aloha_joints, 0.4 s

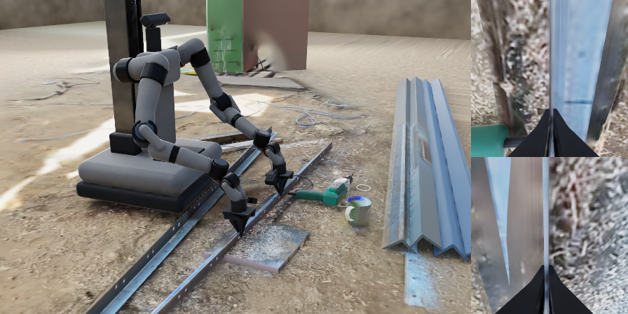R joints -10 38 -24 -87 -46 21 -66, 459 -299 41, 9 -2 -100, 99 -14 9, 3. L joints -19 9 -37 -70 -61 23 -68, 509 69 47, 9 -2 -100, -99 13 -10, 3. Camera 950 -1722 877, -32 88 -34, 94 34 0
[-0.338, 0.153, -0.643, -1.219, -1.069, 0.404, -1.188, 0.03, -0.171, 0.659, -0.413, -1.517, -0.811, 0.370, -1.145, 0.03]

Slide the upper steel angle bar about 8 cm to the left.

[-0.333, 0.155, -0.649, -1.214, -1.072, 0.407, -1.186, 0.35, -0.160, 0.650, -0.415, -1.511, -0.811, 0.366, -1.143, 0.34]
